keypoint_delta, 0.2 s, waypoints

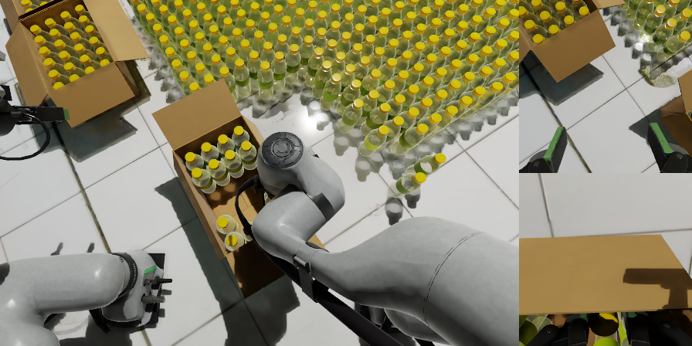R 21 765 167, 0 100 1, 49 0 -87, 37. L -488 527 295, 0 88 48, 100 0 0, 91. Camera 929, -4 96 28, 100 4 0

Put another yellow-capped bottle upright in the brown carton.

R496498500495500503500499496
